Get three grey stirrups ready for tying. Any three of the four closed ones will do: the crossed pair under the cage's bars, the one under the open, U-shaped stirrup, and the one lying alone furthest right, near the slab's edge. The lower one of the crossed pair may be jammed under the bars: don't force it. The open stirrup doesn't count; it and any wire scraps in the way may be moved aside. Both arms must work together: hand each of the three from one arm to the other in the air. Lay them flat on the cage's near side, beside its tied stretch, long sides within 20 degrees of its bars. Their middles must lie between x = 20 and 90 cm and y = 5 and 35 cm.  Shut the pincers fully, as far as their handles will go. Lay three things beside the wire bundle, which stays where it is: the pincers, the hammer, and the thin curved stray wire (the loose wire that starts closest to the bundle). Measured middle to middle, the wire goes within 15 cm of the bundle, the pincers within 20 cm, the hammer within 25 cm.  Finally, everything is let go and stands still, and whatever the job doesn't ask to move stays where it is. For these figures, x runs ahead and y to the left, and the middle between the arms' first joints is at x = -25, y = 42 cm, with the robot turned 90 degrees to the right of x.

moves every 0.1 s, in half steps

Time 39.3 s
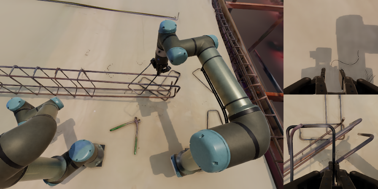C559 R520670386499600500584501446007 L332742331500600500554500416030

R331488373500430500494
R367488385501440502494
R403492406501454502494
R443494441500472500494
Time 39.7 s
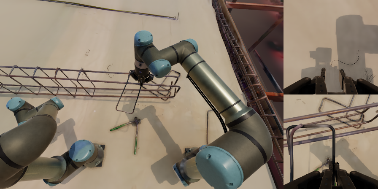C559 R497669366499600500598501479007 L332742331500600500554500416030

R475498474500488500494
R495500494
hold
hold
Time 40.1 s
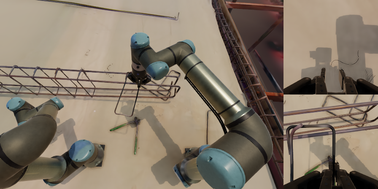C559 R495668364499600500598501482007 L332742331500600500554500416030

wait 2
L502492509
L509472526500508500500
L521440556500516503500
L536408580500526503500
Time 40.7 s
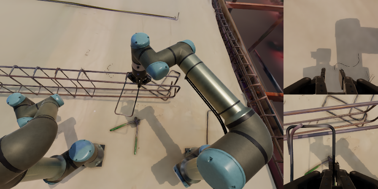C559 R495668364499600500598501482007 L335735337500600500548500412030

L554380596500532503500
L575354599501538502500
L596334592503542503500
L613320572503544503500
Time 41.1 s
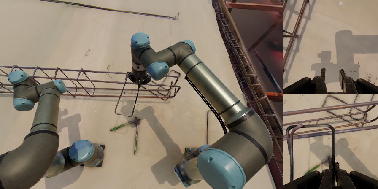C559 R495668364499600500598501482007 L346713352499600500529501404030

L625316546501546504500
L629316517503546503500
L624326490503546503500
L609340466501542502500
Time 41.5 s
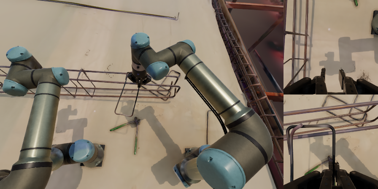C559 R495668364499600500598501482007 L372675356497600502497502400030

L592364451501538502500
L570390446501530502500
L548420452501524502500
L527450467501514502500
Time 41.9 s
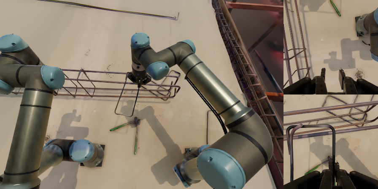C559 R495668364499600500598501482007 L384657348497600503480502402030

L511478485500506500500
L503494497
hold
hold
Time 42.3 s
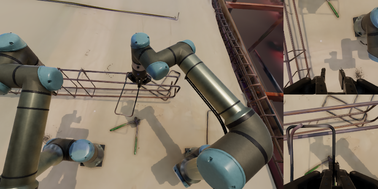C559 R495668364499600500598502482007 L385655346497600503477502403030

hold
L507500505500504500500
L524502516501516502500
L550504531501534502500
L575508546503550503500
L602510553501564504500
